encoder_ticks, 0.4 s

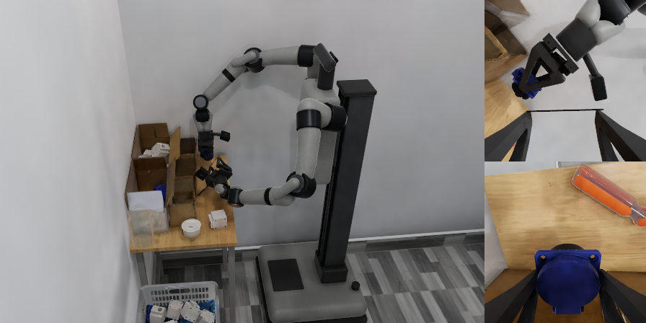R joints -85 19 -109 -54 -25 -50 -36, 437 -183 93, -8 -12 -99, 9 99 -13, 49. L joints -21 42 -50 -93 81 14 -56, 411 -31 135, 11 -97 19, -59 9 80, 56. Camera 489 1576 1247, -10 -82 -56, -99 12 0
1086,2260,804,1428,1758,1483,1637,49,1809,2531,1479,995,2969,2202,1407,56

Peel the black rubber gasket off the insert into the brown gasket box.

1118,2245,792,1439,1723,1514,1638,7,1812,2535,1467,977,3025,2234,1452,53
